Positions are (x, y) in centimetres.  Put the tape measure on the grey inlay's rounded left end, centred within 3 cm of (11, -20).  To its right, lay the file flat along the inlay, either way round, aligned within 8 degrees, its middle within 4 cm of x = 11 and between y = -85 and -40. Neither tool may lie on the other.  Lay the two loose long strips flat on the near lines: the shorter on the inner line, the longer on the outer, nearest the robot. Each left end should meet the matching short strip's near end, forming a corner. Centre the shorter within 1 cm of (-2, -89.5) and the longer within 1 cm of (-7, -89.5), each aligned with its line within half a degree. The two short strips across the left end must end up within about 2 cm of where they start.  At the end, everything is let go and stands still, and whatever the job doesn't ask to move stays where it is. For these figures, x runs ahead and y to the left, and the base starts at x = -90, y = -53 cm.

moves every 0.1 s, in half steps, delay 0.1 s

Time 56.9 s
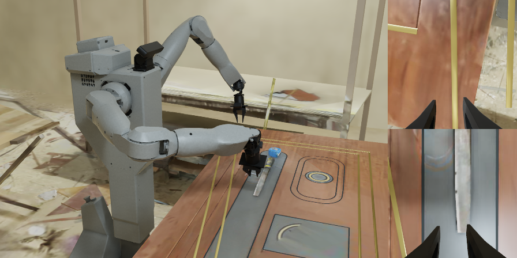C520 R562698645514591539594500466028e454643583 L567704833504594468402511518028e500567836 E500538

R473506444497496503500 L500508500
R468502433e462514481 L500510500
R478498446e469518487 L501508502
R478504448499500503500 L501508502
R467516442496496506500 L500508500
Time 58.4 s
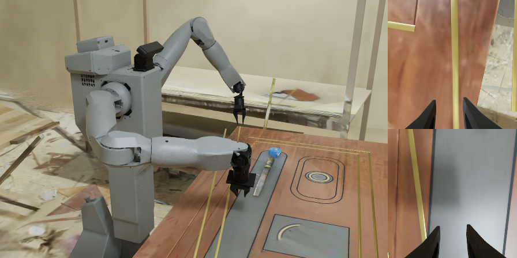C520 R543700603506594535596503473028e432643573 L568707833505595468402511518028e501569836 E500538

R479500444496500502500 L497508499
R473502440496498502500 L497508499
R468502429495498504500 L500508500
R474502444 L500508500
R478502446496500502500 L500508500
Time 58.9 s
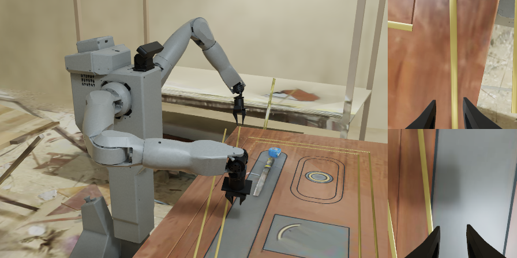C520 R538700591504594532597504475028e428642572 L568708833505595468402511518028e501569837 E500538

R474502442496496502500 L500506500
R469502431 L500506500
R475502445 L500506500
R474502444497500503500 L500506500
R473504440497496503500 L500506500
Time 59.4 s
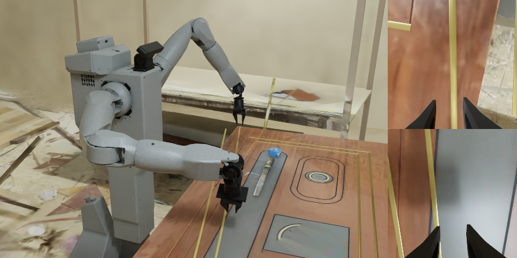C520 R533700576504595531597504475028e423641571 L567709833505595468402511518028e502570837 E500538

R471502430494496502500 L500506500
R477502449 L500506500e495508509
R474502448 L500506500e495508509
R473502440497498503500 L500504500
R468502429497498503500 L500504500
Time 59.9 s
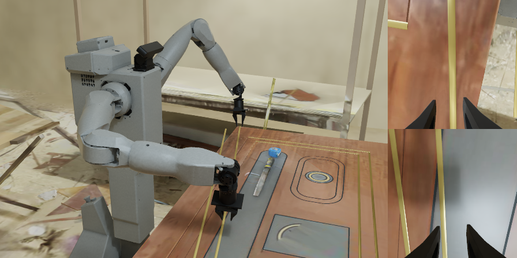C520 R527700562501596528598505479028e420641570 L567711833504595469402510518028e502571838 E500538

R476502447
R476502447497498503500
R471504441497496503500
R472504432495498504500 L502504499
R478504453 L502504499
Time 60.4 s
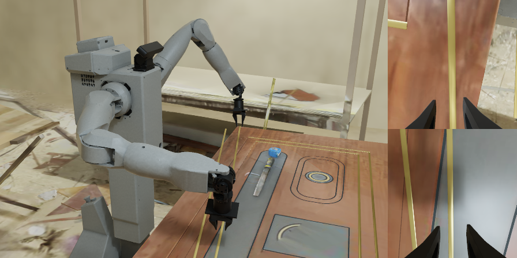C520 R520700548499597526598506481028e419641570 L567711833504595468402510518028e502571838 E500538

R484520468 L500504500
R488534477498496501500 L498504501
R489540479 L498504501
R489540483 L499504498
R491534489 L500504500
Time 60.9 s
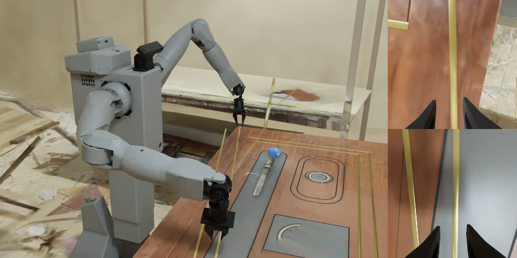C520 R517704539498597525598506482028e419641570 L567711833505595468402511518028e502571838 E500538

R495522493 L498504501
R497520499 L500504500
R500520500499498503500 L500504500
R498524501 L500504500
R499524503
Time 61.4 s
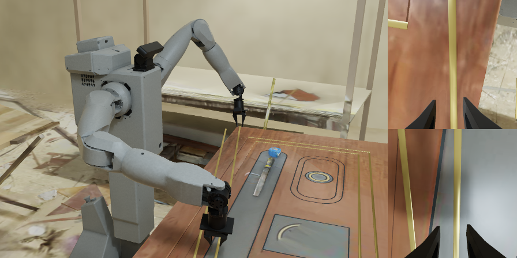C520 R516708538498597524598507482028e420643570 L567711833504595468402511518028e502572838 E500538

R499524503 L500504500
R498520501
R498514501
R498510501
R498508501
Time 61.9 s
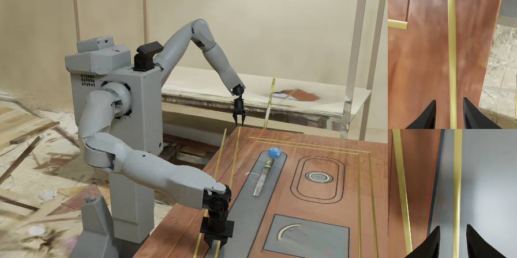C520 R516711538497597524598507482028e421644570 L567711833504595468402510518028e502572839 E500538

R498508501
R499506503
R500504500
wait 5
R498512501 L498508501502500504500
R496522500 L496514502500500506500
R494528500 L496518502500500506500
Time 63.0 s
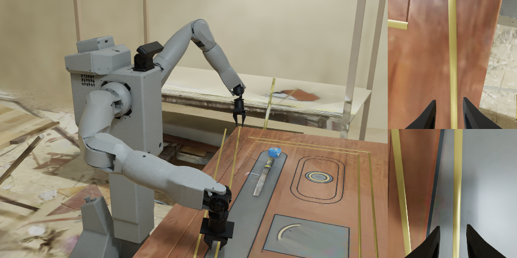C520 R516712538497597524598507482028e421644571 L568712833504595469402510518028e502572838 E500538

R492526501 L493520503500498506500
R496516500 L493514503
R497512499 L498512501
R499512498 L500512500
R499514498 L500514500
